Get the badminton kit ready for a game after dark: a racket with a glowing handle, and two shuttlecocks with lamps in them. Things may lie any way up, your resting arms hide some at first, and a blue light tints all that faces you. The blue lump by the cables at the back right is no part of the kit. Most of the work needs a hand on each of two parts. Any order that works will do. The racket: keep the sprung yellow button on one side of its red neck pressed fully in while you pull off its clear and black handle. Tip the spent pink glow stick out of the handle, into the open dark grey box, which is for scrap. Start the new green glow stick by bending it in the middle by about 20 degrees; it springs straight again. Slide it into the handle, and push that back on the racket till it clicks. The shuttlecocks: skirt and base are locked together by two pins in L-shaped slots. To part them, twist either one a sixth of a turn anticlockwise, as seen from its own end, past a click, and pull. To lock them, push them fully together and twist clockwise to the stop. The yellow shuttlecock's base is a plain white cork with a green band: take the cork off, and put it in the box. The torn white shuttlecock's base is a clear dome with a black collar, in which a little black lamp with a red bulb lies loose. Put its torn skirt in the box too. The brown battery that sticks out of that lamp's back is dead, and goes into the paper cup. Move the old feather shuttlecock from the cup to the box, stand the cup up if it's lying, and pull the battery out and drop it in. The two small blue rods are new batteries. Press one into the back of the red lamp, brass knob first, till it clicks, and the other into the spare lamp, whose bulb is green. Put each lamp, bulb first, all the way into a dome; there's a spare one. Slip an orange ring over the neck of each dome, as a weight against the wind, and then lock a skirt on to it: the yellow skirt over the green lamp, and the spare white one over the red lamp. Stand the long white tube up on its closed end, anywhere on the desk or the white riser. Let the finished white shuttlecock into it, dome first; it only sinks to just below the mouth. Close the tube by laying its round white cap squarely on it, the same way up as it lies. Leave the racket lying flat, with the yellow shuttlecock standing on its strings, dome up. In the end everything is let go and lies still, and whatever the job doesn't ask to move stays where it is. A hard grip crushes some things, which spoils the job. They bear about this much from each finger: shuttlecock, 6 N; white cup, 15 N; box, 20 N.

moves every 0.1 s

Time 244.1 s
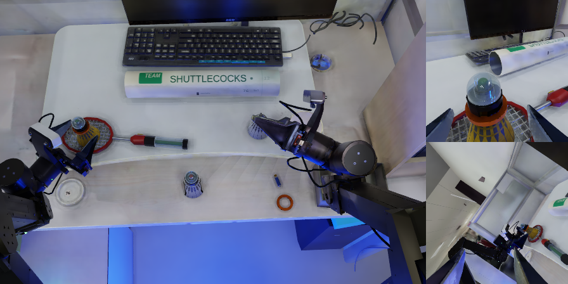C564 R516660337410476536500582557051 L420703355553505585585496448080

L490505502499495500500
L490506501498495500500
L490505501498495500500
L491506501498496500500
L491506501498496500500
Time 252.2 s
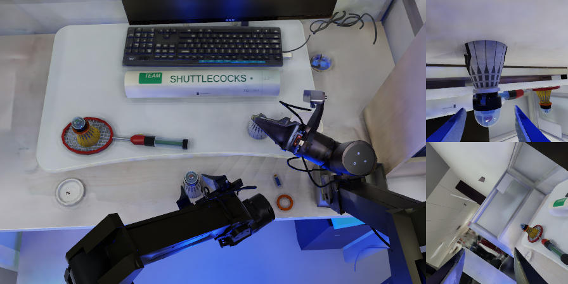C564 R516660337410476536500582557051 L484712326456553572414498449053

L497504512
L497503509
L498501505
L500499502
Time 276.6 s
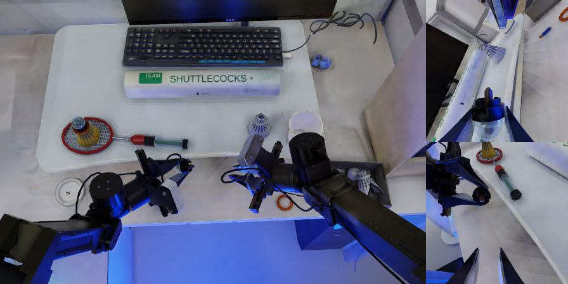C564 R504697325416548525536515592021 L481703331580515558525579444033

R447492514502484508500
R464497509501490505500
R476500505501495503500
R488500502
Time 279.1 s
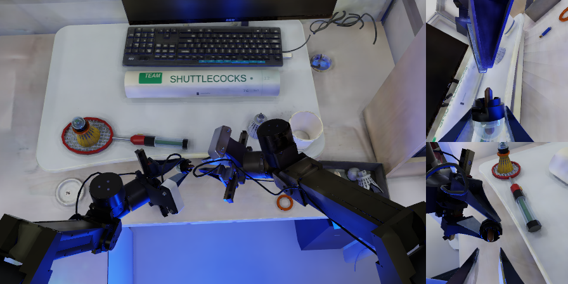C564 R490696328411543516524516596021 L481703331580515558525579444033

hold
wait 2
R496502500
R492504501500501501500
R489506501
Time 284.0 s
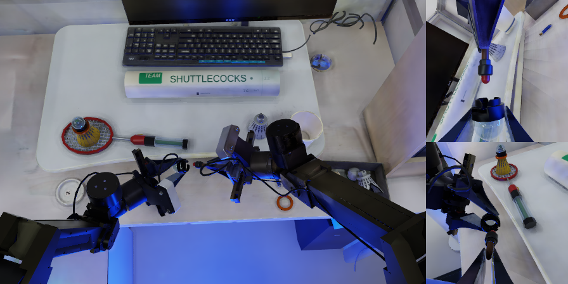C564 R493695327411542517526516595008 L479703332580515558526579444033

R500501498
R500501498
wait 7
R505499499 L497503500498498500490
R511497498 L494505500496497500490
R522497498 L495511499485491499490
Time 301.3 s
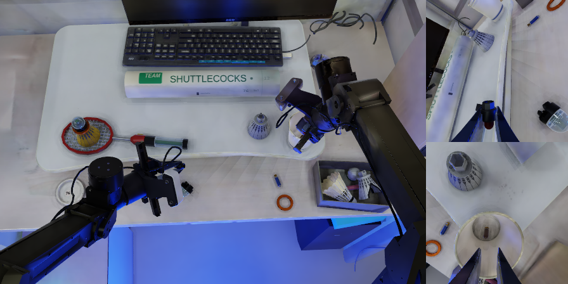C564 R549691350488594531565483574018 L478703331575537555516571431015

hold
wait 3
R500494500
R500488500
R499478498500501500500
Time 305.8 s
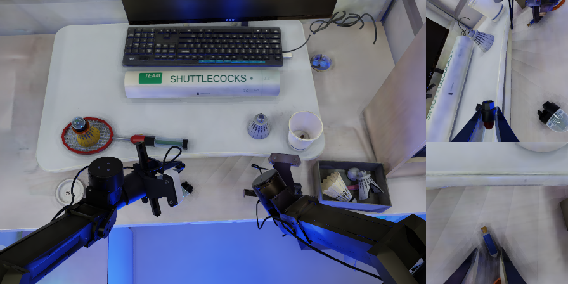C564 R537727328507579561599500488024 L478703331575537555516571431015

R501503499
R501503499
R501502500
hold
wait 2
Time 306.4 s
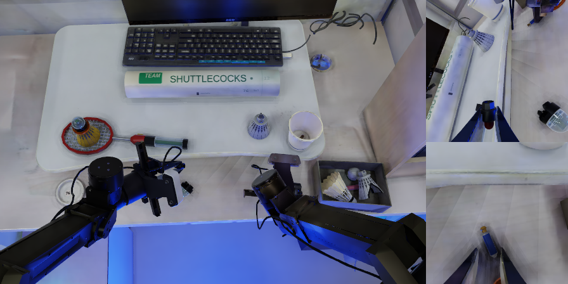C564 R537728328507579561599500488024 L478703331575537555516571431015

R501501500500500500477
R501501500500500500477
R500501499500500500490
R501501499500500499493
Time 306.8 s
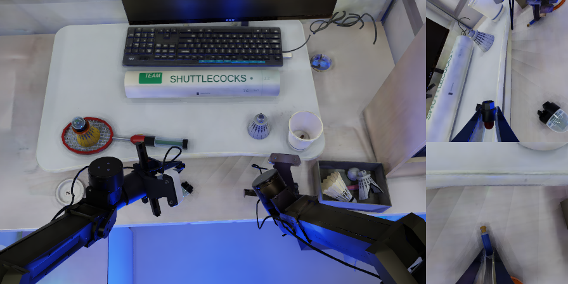C564 R537728328507579561599500488009 L478703331575537555516571431015

R501501499500500499493
R501501499500500499493
hold
R502501499
R502501499
R502501499
R502501499
R502501499
R502501499
R502501499
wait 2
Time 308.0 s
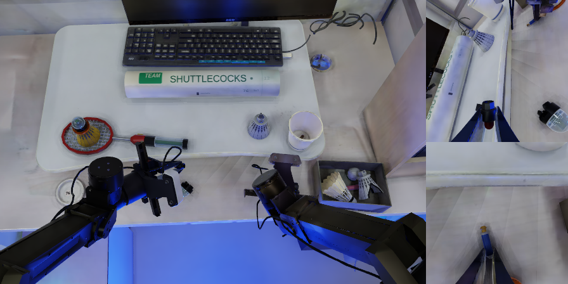C564 R537728328508578562599500488009 L478703331575537555516571431015

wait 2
R500494499 L503499501502503501490
R501487499 L507499501504506501490
R491474498500493500493 L515497501510514502490
R480462498501487501493 L521495500516520503490
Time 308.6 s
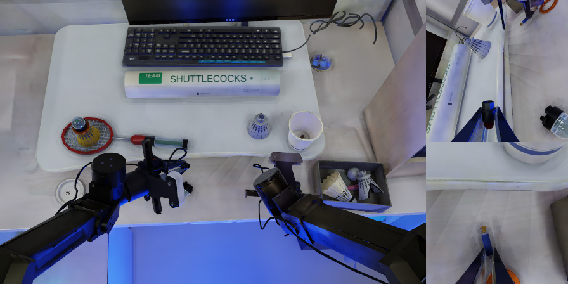C564 R536722327506579561600498492009 L482703332580535548506576435015

R460457491500471502493 L529493500523528504490
R446458485499459501493 L535493499526533505490
R440459482499454501493 L533494497525531505490
R442459482500454501493 L527497495521527505490
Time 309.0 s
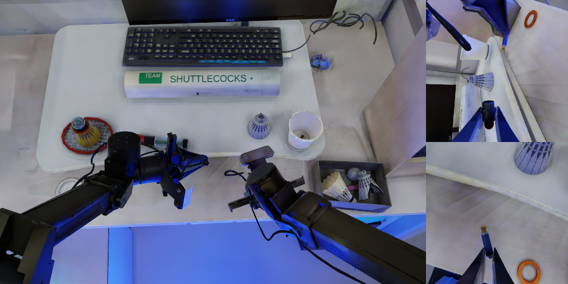C564 R518707322477580556592499539009 L493701334592529525482591464015

R454469489500465501493 L518499496514519504490
R464477495500475501493 L512500496509513503490
R476488502500487501493 L506501496504507502490
R482493506500493501493 L503501496501503501490
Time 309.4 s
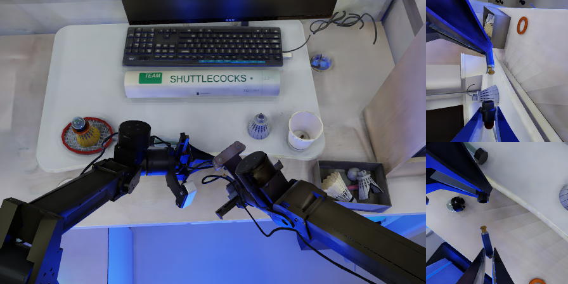C564 R507701321464580547578499562009 L497700334594530515474594477015

R489495505500497502493 L501500497
R493494502501498503493 L501500498
R494494501501498503493 L501500498
R495494501501498503493 L501500498
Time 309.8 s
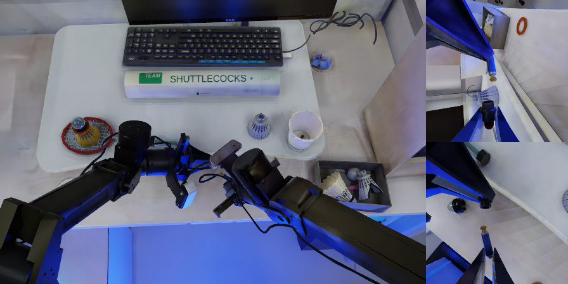C564 R506701321463581547577498564009 L497701333594530515474594478015

R495494501501499503493 L501500498
R494494501501499503493 L501500498
R495494501501499503493
R495494501501499503493
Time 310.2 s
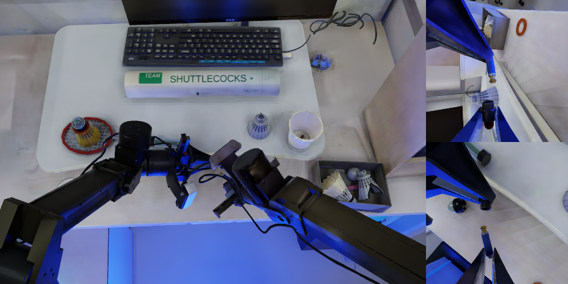C564 R506701321463581546577498564009 L498701333594530514473594477015

R495494501501499503493
R495494502501499503493
R495494502501499503493
R495494501
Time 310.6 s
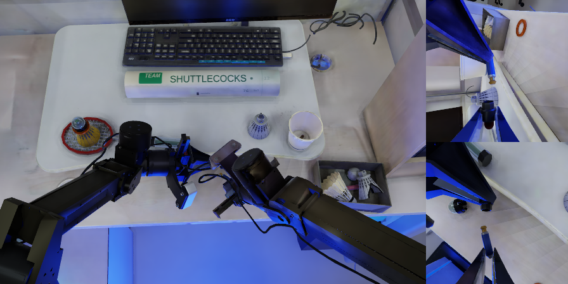C564 R506701321463580546577499564008 L498701333594530514473594477015

R496494501
R496494502
R496494502
R496494501
R496494501
R496494502
R496494502
R496494501
R496495501
R496494502
R496494502
R496494501
R496494501
R496494501
R496494501
R496494502
R496494502
R496494501
R496495501
R496494502
R496494502
R496495501
R496494501
R496494502
R496494501
R496494501
R496494502
R496494502 L500501499499497499490
R496494501 L500501497499493499490
R496495501 L500502496499486499490
R496494502 L500502496499482498490
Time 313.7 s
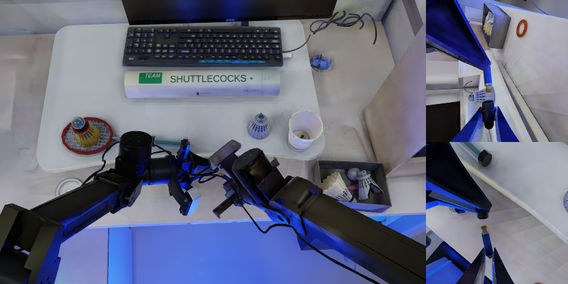C564 R506701321463580546577499564008 L498702330593530522477593472015

R496494502 L500501499499483498490
R496494501 L499499501499486498490
R496494501 L498498503500491499490
R496494502 L498499504501495499490
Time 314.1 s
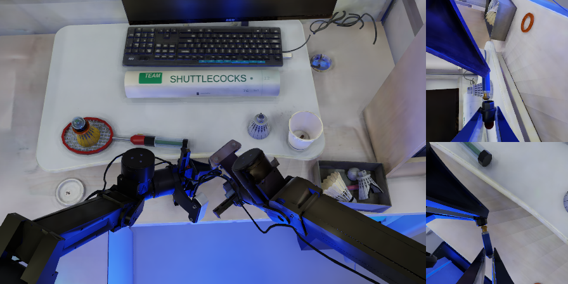C564 R506701321463580546577499564008 L498702329590529533482593468015

R496494502 L498499504501497500490
R496494501 L498500503
R496495501 L498500502
R496495501 L498500502
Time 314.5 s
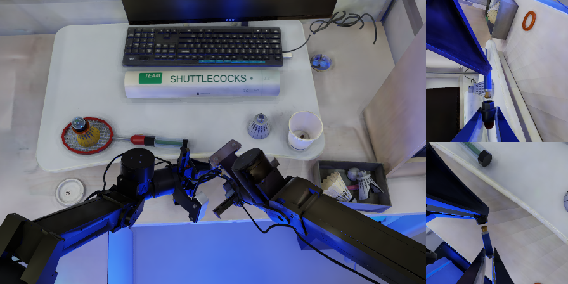C564 R506701321463580546577499564008 L498702329589529535482593468015

R496494502 L499501502
R496494502 L499501502
R496495501 L498501502
R496495501 L498501502
R496494502 L498501502
R496494502 L498501502
R496494501 L498501502
R496494501 L499501502
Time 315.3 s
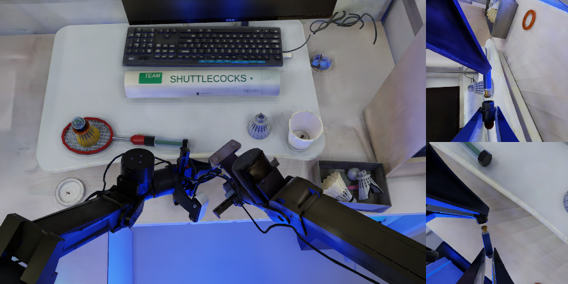C564 R506701321463580546577499564008 L498702329589529535482593468015

R496495501
R496495501
R496494502
R496494502 L501500500
R496494502 L502499499501500500490
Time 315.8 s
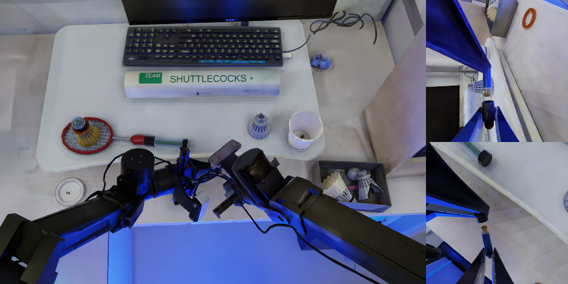C564 R506701321463580546577499564008 L498702330589529536482593468015

R496494501 L504499497
R496494501 L505500496501500501490
R497495501 L505499495
R497495501 L505499495
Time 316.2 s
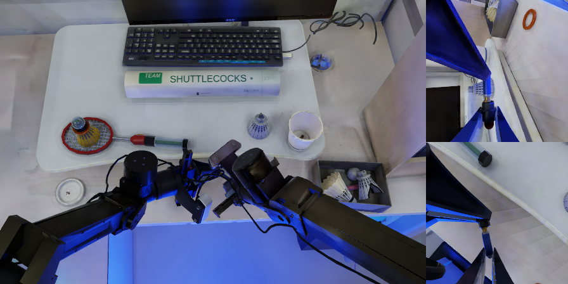C564 R506701321462580546577499564008 L499702329588530537482593469015

R497495501 L504500496
R496496502 L503500496
R496496501 L503501496
R496496501 L503501496
R496496501 L503501496
R496496501 L503500496
R496496501 L503500496
R496497501 L502501496
R496497501 L503501496
R497497501 L503501496
R497497501 L503501496
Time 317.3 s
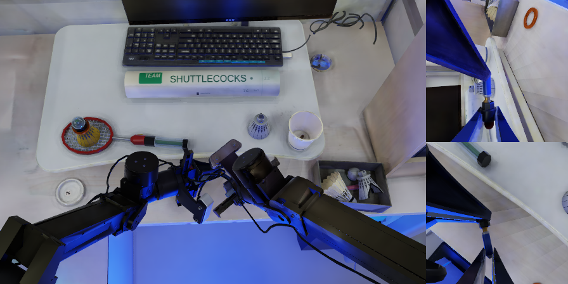C564 R506701321463580547577499564008 L499702329588530538482593469015

R496497501 L503501496
R496497501 L502501495
R497497501 L502501496
R497497501 L502501496
R496497501 L500500498
R496498501 L498499501
R496497501 L496499503
R497498500 L495499504
R498499500 L496500503
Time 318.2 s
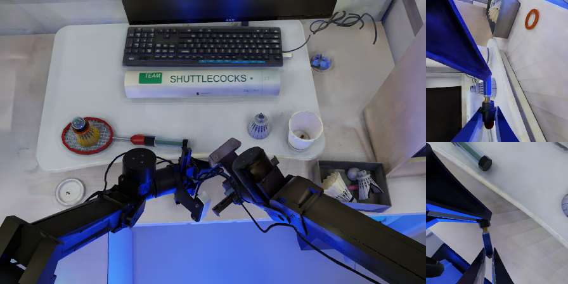C564 R505700322462579547577499564008 L499701329589529536482593469015

L497501503
L497501503
L497502503
L497502503
L497502503
L497502503
L497502503
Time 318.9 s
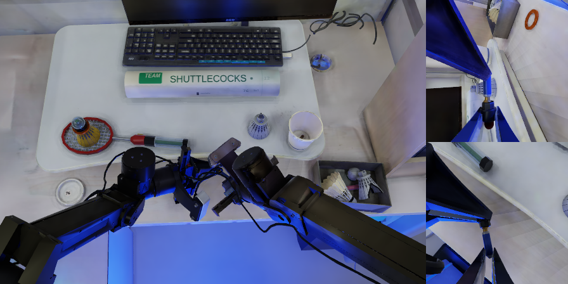C564 R505700322461579547577500564008 L498701330589529535482593469015

L498501502
L499501502
hold
hold
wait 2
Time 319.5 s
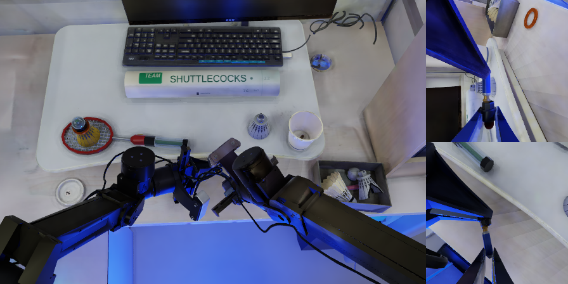C564 R505700322461579547576500564008 L498701330589530536482593469015

L497499502502499502490
L495497502504498503490
R503502500 L496496501503499502490
R503503499 L498496501
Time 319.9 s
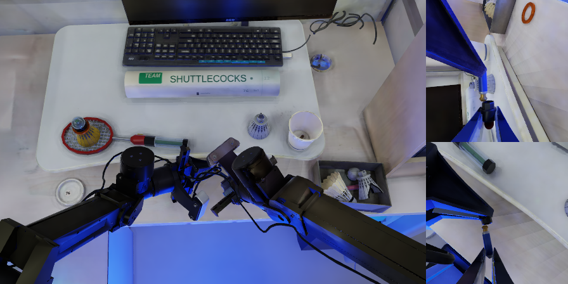C564 R504699322460579547576501565008 L497701330587532537479593470015

R503502500 L499498500
R503502500 L499497500
R503502499 L499496501
R503502499 L499496500
R503503500 L500496500
R503503500 L500496500
R503503500 L500497500
R503503500 L500496500
R503503500 L500496500
R503502500 L500497500
R503502500 L500496500
R502502499 L500496500
R502502499 L500496500
R502502499 L499493500502499500490
R502502499 L498489500
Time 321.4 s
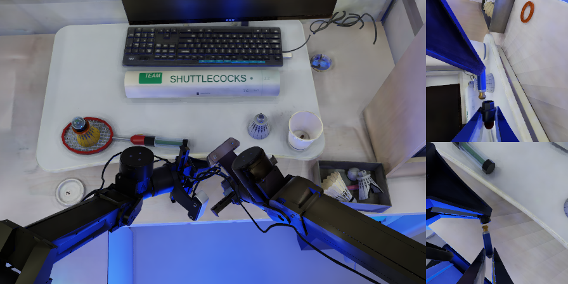C564 R504699322460579547576500565008 L496701330587532538478593470015

R502502499 L498491500
R502502499 L500495499
R502502499 L500496500
L500496500
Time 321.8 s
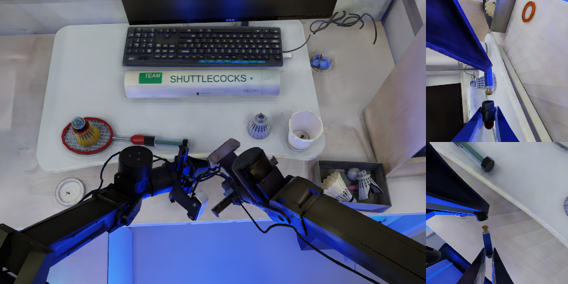C564 R505700321461579547576500565008 L496700330586533538478593470015

L500496500
L500496500
L500496500
L500495500
L500497500
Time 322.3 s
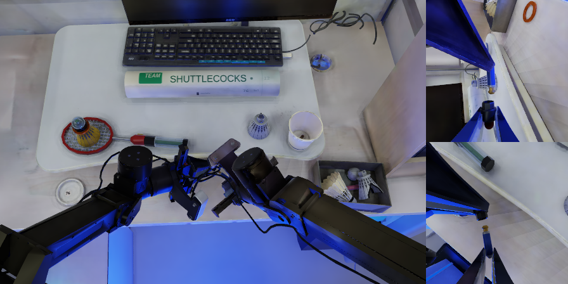C564 R505700321461579547576500565008 L496699330586532539478593471015

hold
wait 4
L502501499500502500490
L503504499500504499490
L503504499499503499490
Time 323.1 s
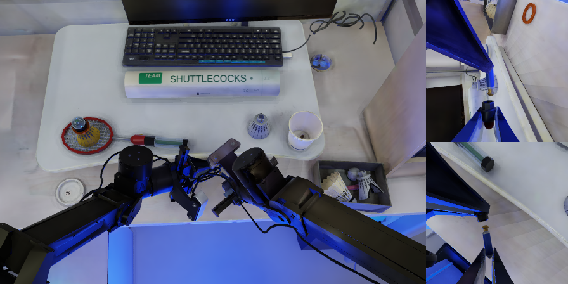C564 R505700321461579547576500565008 L497700330587532537478593471015

L501502499
hold
hold
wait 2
L502500499499501499490
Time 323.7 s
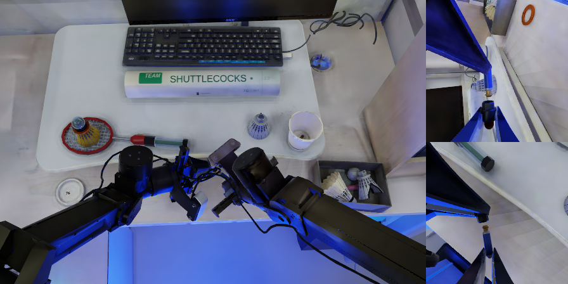C564 R505700321461579547576500565008 L497700330588531536478593471015

L503501499
L505501497499502499490
L506501496
L506500495
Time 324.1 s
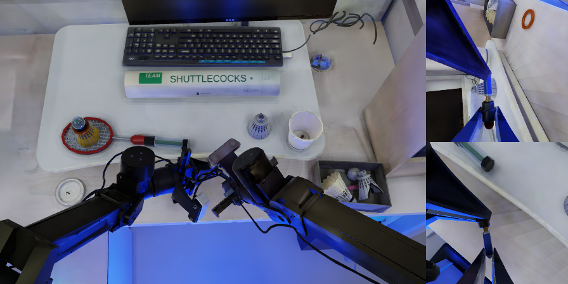C564 R505700321461579547576500565008 L498700329589531535479593471015

L506500496
L504500497
L502500498
hold
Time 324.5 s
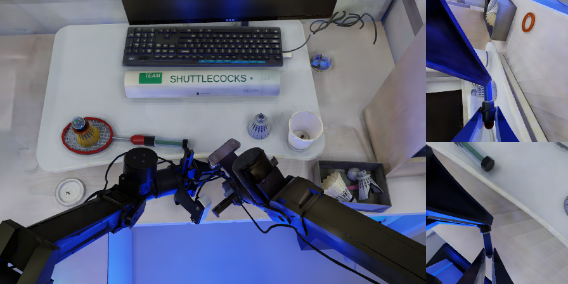C564 R505700321461579547576500565008 L500700328589531534479593471015

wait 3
R499500501497500502494
R499500500495500505494
R499500500493500507494
R498500499491500507494
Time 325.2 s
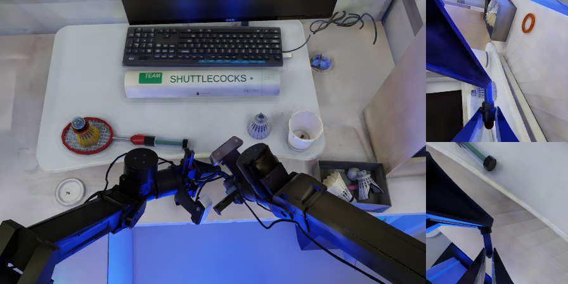C564 R505700321456580542576508565008 L500700328589531534479593471015

R497499500492500506494
R496500501494500505494
R497500501497500503494
R498499500
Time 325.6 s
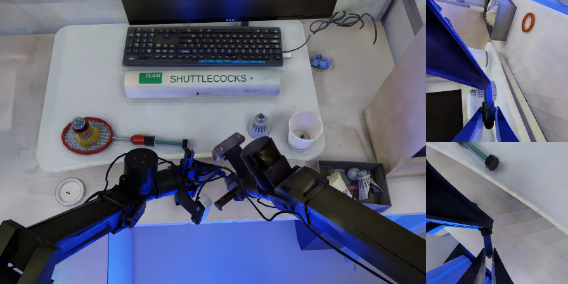C564 R504700322453580537576515564008 L500701328589531534479593471015

R498499500
R498499500
R498499501
R498499501
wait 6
R499499500499500501514
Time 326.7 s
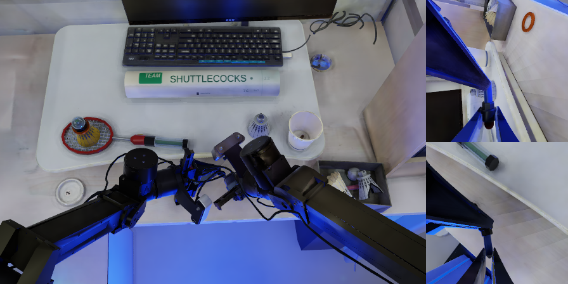C564 R504700322453580537576516563008 L499701328589531535479593471015

R499499500499500501512
R499500500500500501508
hold
hold
